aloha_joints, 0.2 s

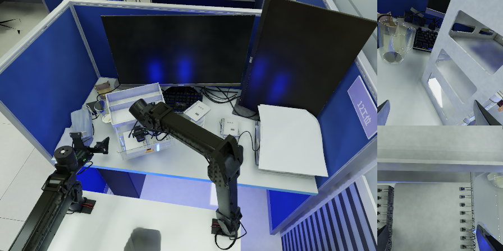R joints 59 101 97 -60 20 26, 273 24 197, 48 17 -86, 45 -89 8, 87. L joints 1 2 3 -10 10 -18, 240 274 128, 96 -17 -22, -9 -93 36, 89. Camera -257 -193 929, 62 10 -78, 15 -99 0
[0.025, 0.032, 0.047, -0.182, 0.179, -0.319, 1.00, 1.025, 1.766, 1.694, -1.040, 0.354, 0.449, 0.98]

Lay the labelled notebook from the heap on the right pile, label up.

[0.025, 0.032, 0.047, -0.182, 0.179, -0.319, 1.00, 1.025, 1.766, 1.694, -1.040, 0.354, 0.449, 1.00]
